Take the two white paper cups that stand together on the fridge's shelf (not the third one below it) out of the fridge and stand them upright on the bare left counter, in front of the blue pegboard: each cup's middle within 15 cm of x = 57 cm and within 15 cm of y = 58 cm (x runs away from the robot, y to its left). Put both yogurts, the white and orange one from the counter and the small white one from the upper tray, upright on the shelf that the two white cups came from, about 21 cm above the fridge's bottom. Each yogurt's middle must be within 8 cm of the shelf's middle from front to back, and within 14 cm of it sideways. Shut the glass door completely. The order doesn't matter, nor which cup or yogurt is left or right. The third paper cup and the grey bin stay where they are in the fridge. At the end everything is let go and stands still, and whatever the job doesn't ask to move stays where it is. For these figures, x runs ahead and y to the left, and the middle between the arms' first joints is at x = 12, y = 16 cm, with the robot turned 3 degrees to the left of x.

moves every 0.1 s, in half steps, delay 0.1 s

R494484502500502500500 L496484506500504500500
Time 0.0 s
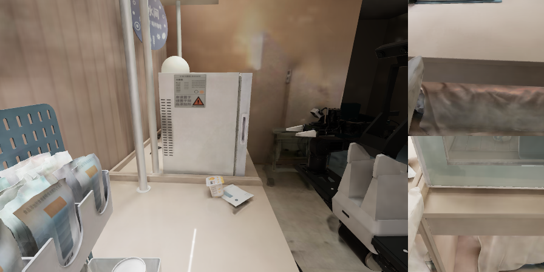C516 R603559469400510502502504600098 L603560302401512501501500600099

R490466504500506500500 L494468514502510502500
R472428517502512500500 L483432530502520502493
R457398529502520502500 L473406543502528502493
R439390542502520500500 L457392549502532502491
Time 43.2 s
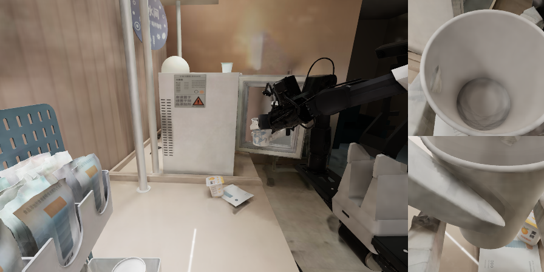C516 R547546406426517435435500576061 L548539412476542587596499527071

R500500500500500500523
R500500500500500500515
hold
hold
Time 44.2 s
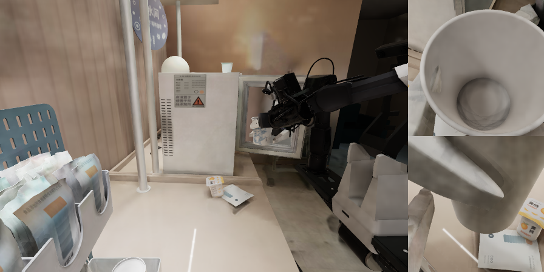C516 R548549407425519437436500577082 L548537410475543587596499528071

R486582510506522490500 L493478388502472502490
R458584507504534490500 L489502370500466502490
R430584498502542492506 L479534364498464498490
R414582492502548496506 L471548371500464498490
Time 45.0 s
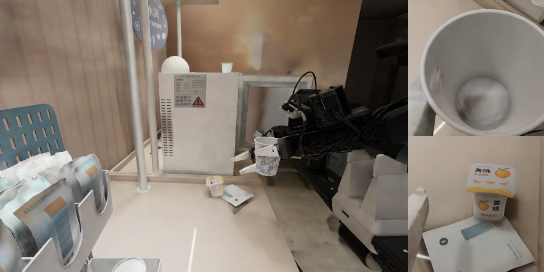C516 R525578410404526487486500599090 L537546366441542569576501565071

R454536491500522498500 L455570383500464498490
R468520495500514500500 L453574383500464498490
R486508496500508500500 L455580383500466496490
R494502498 L455580383500466496490
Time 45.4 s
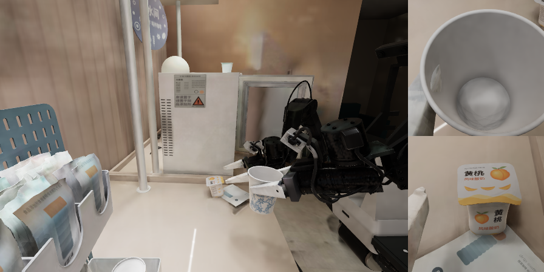C516 R517584409404527501501499600090 L528558344426541553558501581071

L457578389500466496490
L459578393500468496490
L468578415500478498490
L474580431500484498490
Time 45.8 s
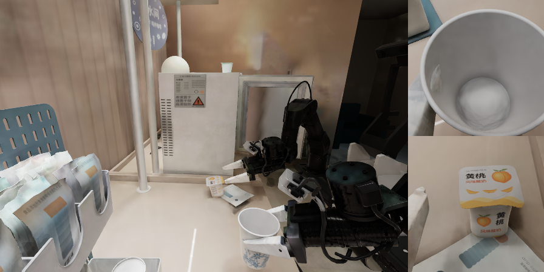C516 R517584409404527501501500600090 L520571323416541536540501592071

L483584450500492496490
L485584462
L491566476
L496548482
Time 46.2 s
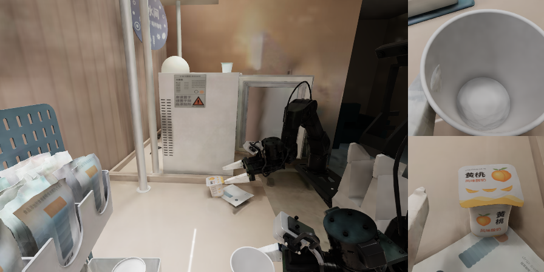C516 R517585409404527502502500600090 L516586314415542531534500594071

L498522492500500500520
L498508496500500502520
L500504500500500500514
L502504500
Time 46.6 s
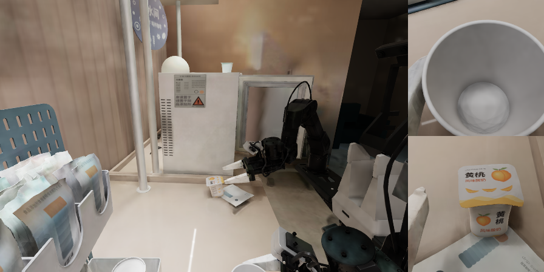C516 R517585409404527502502500600090 L515590312415542531534501594089

L502504500
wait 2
R494510500500500496500 L514492496
R490522500498500494500 L528480489
R478542501500500488500 L554446481
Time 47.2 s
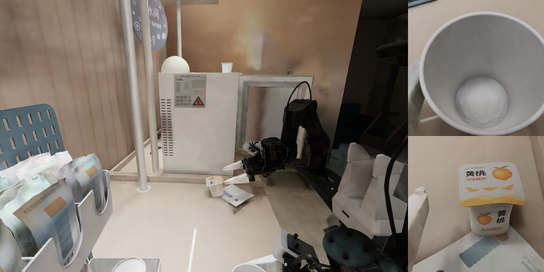C516 R516586408404529502502500600090 L517590312415543531534500594090

R468560505502500484500 L573418474
R464560507500500488500 L566406482500500504506
R464554505500500494500 L550408495500498504506
R474536503 L530432503498500504506
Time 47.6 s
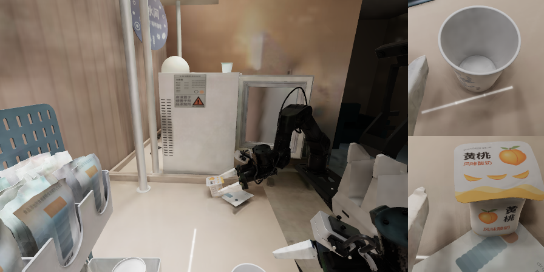C516 R511596409407536501502500600090 L529577308416544531534499594094

R482522502 L520452503
R492508500500500500460 L508480502
R496500500500500500460 L502490500
R498498500500500500460 L500494500
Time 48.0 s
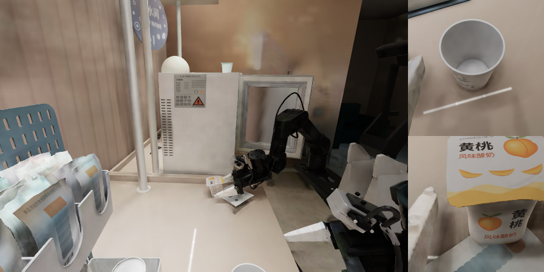C516 R508600409407537502502500600067 L533570309415543531534500594098

R498500502500500500460 L500494500
R498498500500500500460 L498494502
R500498502500500500460 L498494502
R500500502500500500460 L500496500
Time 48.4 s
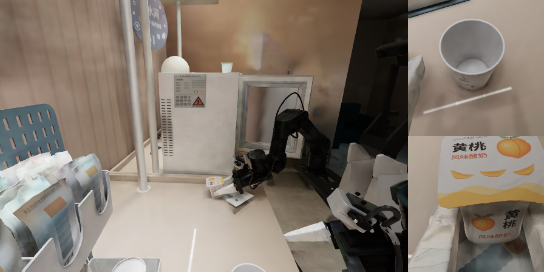C516 R508600409407537502502500600042 L533570309415543531534500594098

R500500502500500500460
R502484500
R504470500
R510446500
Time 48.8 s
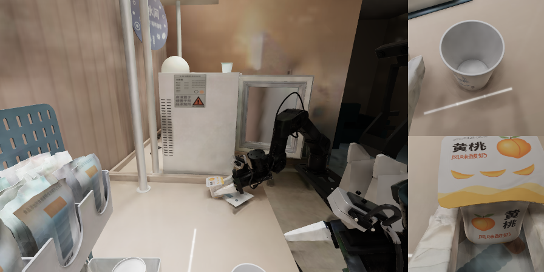C516 R508600409408538502502499600042 L533570309415543531534500594098

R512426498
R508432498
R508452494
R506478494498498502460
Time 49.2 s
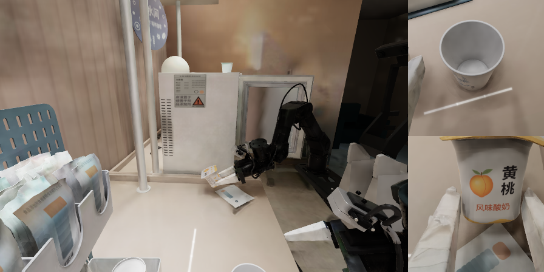C516 R509589410407538502502500600034 L533570309415543531534500594098

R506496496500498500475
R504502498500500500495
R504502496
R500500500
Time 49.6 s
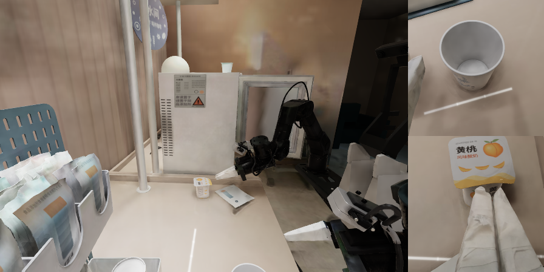C516 R510588410407537502502500600000 L533570309415543531534500594098

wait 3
R500498498500500500540
R500500498500500500540
R500500500500500500540
R500500500500500500540
R500500500500500500540
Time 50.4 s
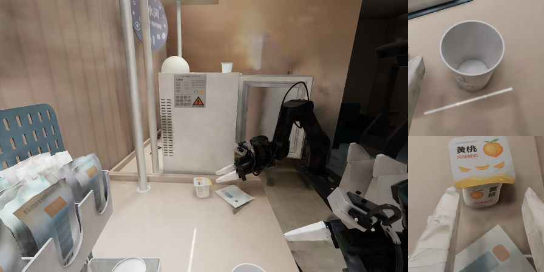C516 R510588410407537502502500600052 L533570309415543531534500594098

R500500500500500500530
R500500500500500500514
hold
hold
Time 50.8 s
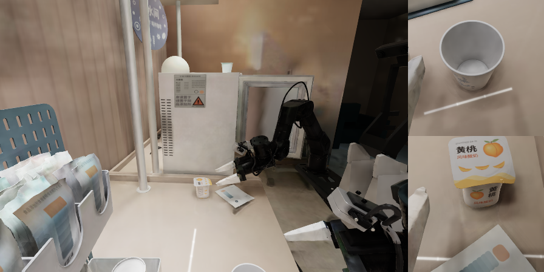C516 R510588410407537502502500600089 L533570309415543531534500594098

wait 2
R490506498500496502500
R478512497500490504500
R456530495500482508500
R440542498498478512500
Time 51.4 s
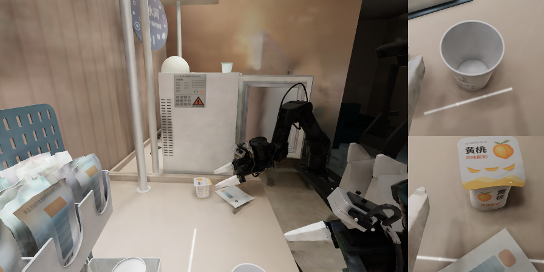C516 R507589408407535496495500600089 L533570309415543531534500594098

R442552501500486508500
R452554503500494504500
R468534499
R478522499
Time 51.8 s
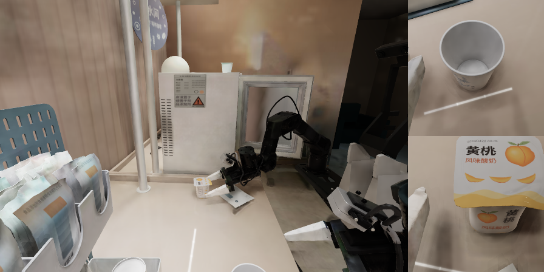C516 R498599407406532487486500599089 L533570309415543531534500594098

R488508500500500502460
R494500502500500502460
R498498502500500500460
R498500500500500500460
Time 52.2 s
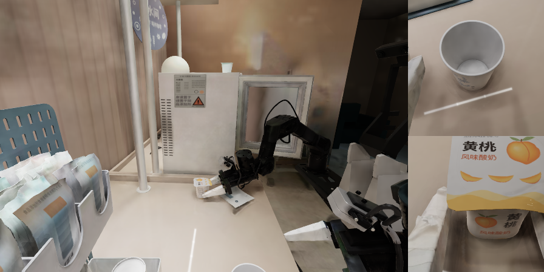C516 R496600407406531486486500599051 L533570309415543531534500594098

R498498500500500500460
R498498500500500500460
R498498500500500500460
R498498500500500500460
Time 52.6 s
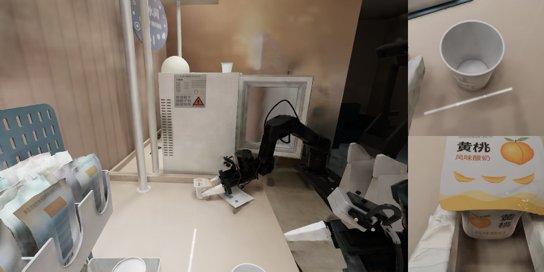C516 R496600407406531486486500599042 L533570309415543531534500594098

R502484502
R504472502
R508446502
R512428502
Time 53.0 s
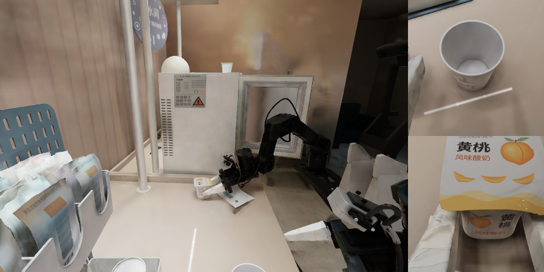C516 R496599407406533487486500599042 L533570309415543531534500594098

R510432500
R506452500
R506482500
R506498498
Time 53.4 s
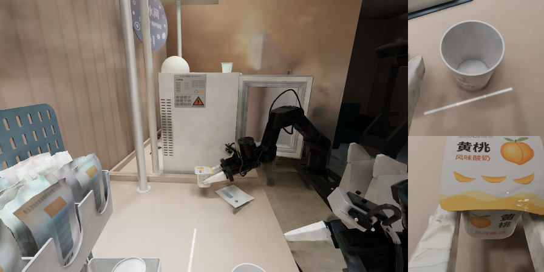C516 R497588408406531487486500599042 L533570309415543531534500594098

R504498498
R504496496
R504496496
R504496496
R502494498
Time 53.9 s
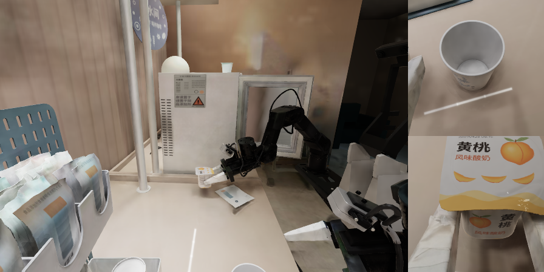C516 R498589408406532487486500599042 L533570309415543531534500594098

R500496498
hold
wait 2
R514492500
R528484501
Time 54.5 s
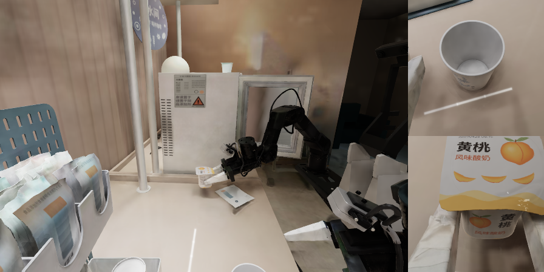C516 R498588408406532487486500599042 L533570309415543531534500594098

R564460498500496502490
R590442498498494502490
R608432497498494502490
R612430499500494502490
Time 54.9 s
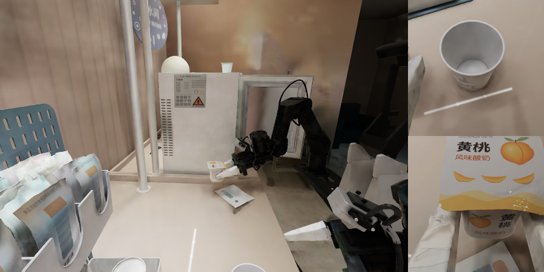C516 R511581408406531485484500599042 L533570309415543531534500594098

R616434503500494500490
R616434505500494498490
R607430527
R597430546
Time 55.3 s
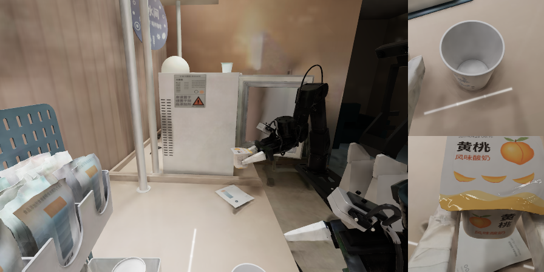C516 R533567409407531481481500598042 L533570309415543531534500594098

R568436582500506502490
R547444603500510502490
R519458622502514500490
R501462630502516500490
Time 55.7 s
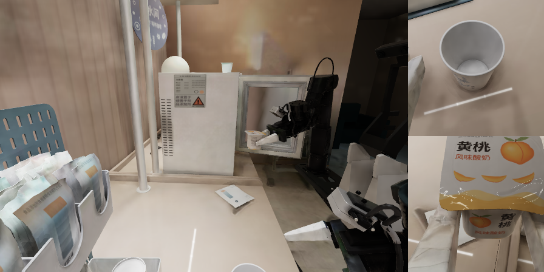C516 R546555424406530484484500599042 L533570309415543531534500594098

R491466634500518500490
R491464636500518500490
R485466636500518500490
R479462635500520502490
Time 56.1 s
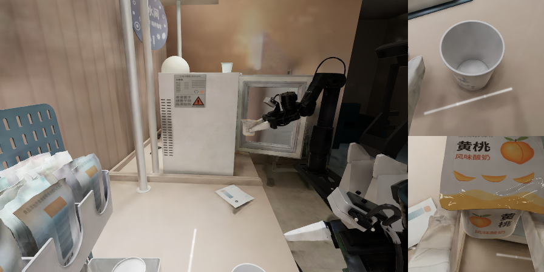C516 R545548449405531493493500600042 L533570309415543531534500594098

R449466617500518504490
R422474600500514502490
R390492565502510500490
R373504539502506498490
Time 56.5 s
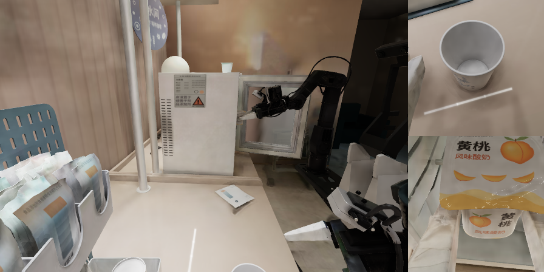C516 R534542469404529503503501600042 L533570309415543531534500594098

R370510515
R376510511
R400512509
R422516508
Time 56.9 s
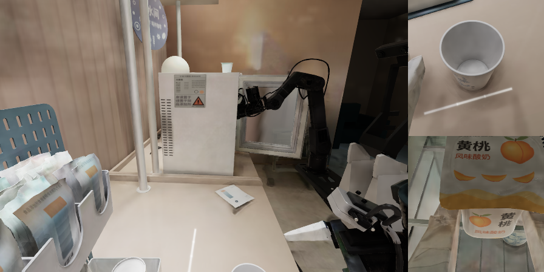C516 R511544472405530504504500600042 L533570309415543531534500594098

R452522507
R472524507
R486516504500500502529
R492506504500500502529
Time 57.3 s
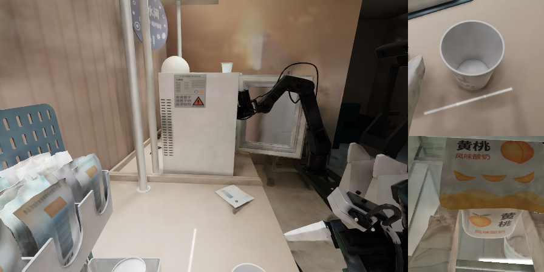C516 R502548472405530504504500600044 L533570309415543531534500594098

R498502504500500500524
R500508504500500498505
R498508504
R500508504
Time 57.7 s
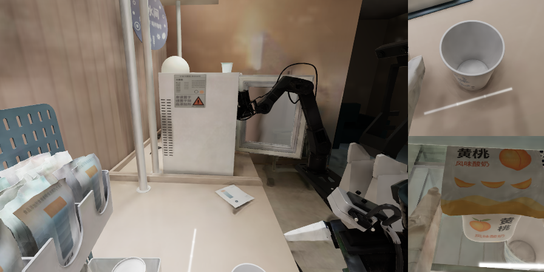C516 R502547472404529504504500600070 L533570309415543531534500594098

R500506504
R500504502
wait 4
R518500500
R536496499
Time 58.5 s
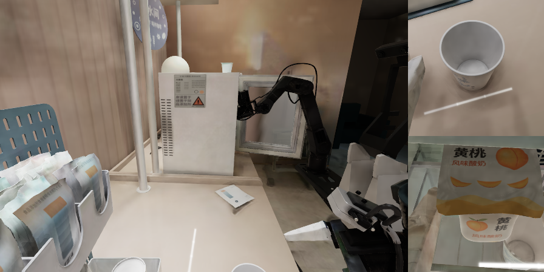C516 R502548473404529504504501600070 L533570309415543531534500594098

R580484496
R612472495
R632458495500500510500
R634452493500500516500
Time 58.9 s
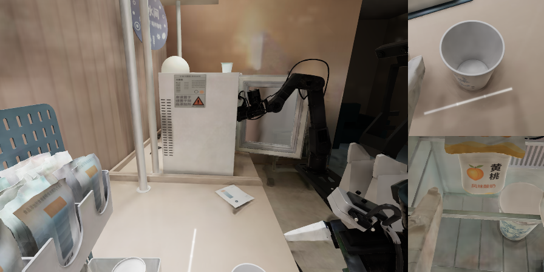C516 R518546472404529504504501600070 L533570309415543531534500594098

R628438497502502518500
R620424503502504518500
R588396516500508516508
R563378526500512510508
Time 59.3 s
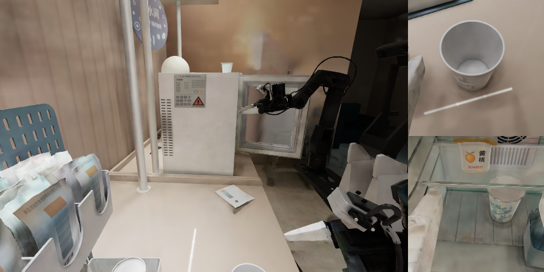C516 R541533473402518506506500600072 L533570309415543531534500594098

R535360537500516508511
R523350539500516510508
R515348542500516508511
R515352542500518506507
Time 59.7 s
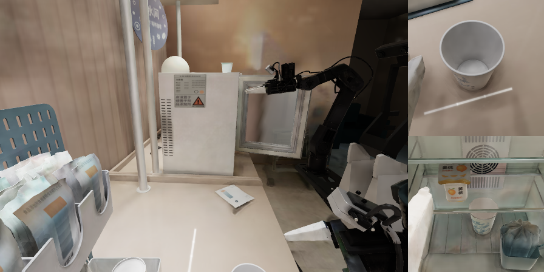C516 R548509479402516515516500599086 L533570309415543531534500594098

R507360540500516508510
R497376536500514506507
R471422529500510504500
R446454519500506504500
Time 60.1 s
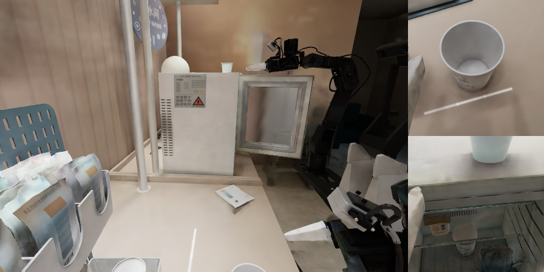C516 R548484487404512525525500597097 L533570309415543531534500594098

R446488511
R456500507
R482498502
R498494500
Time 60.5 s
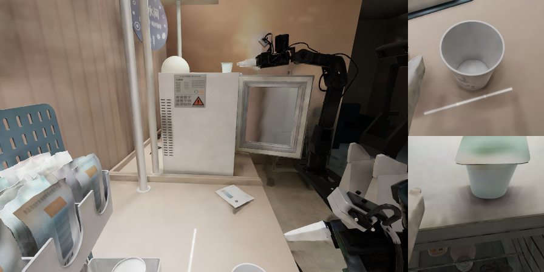C516 R539482489404512527527499596097 L533570309415543531534500594098

R502494500
R502494500
R504494500
R504494500
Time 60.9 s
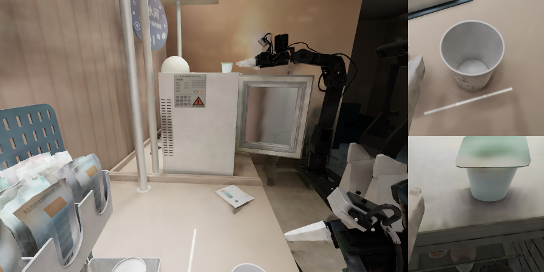C516 R538481489404512527527500596097 L533570309415543531534500594098

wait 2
R492502502498498498500
R482508506498498494500
R460516515498498492500
R442528519498496488500
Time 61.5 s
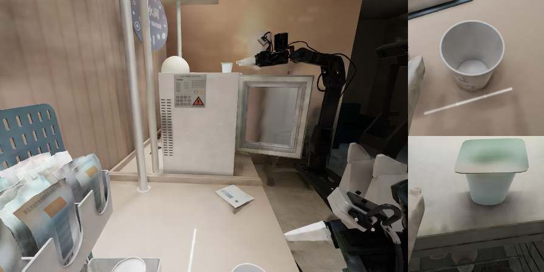C516 R537480490404513526526500596097 L533570309415543531534500594098

R438526520498498490500
R442518519498500494500
R458510511
R472508509
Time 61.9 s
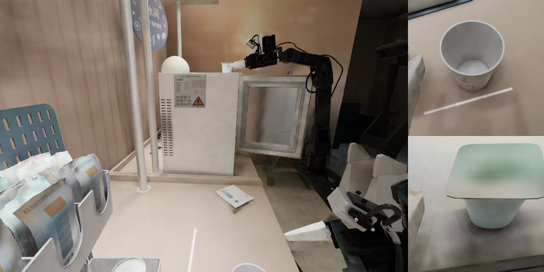C516 R526484493405518525525500597097 L533570309415543531534500594098

R486506504500500498460
R494500502500500500460
R498502502500500500460
R498504502500498498460
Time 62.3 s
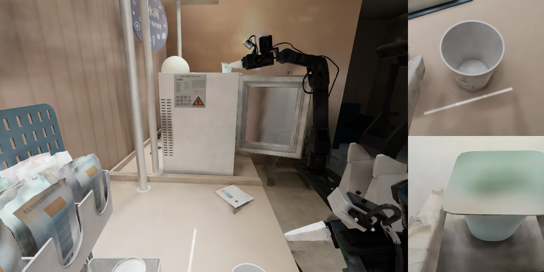C516 R524484493405518525525500597058 L533570309415543531534500594098

R498504500500498498460
R498504502500500498460
R498504502500500500460
R502492500
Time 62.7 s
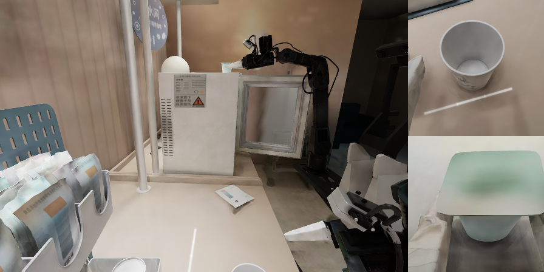C516 R524484493405518524525501597053 L533570309415543531534500594098

R508482498
R510472498
R510466498
R508474498
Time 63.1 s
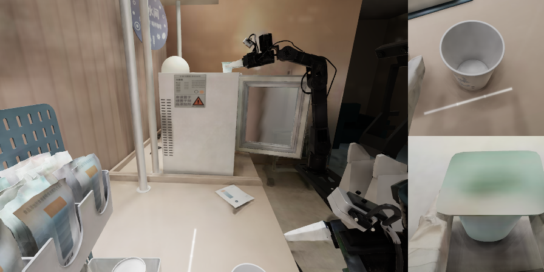C516 R525483493405521524525500597053 L533570309415543531534500594098

R506482498
R504490498
R504490498
R502490498
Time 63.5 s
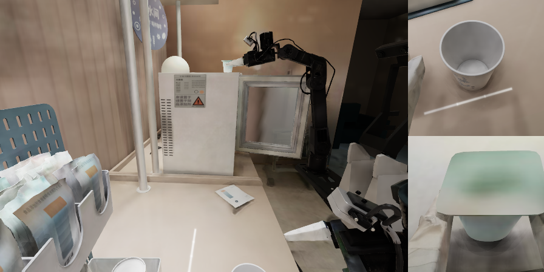C516 R525482493405520524525500597053 L533570309415543531534500594098

R502490498
R502490498
R502492498
R502494498
R502494500
hold
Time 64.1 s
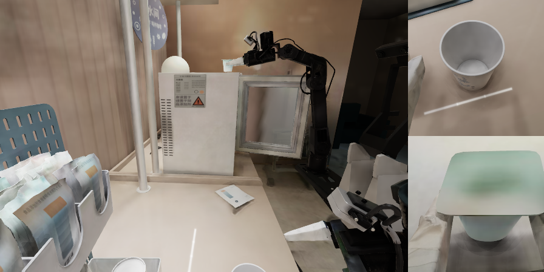C516 R525481493405519524525500597053 L533570309415543531534500594098

hold
hold
hold
R518502498
R534502495
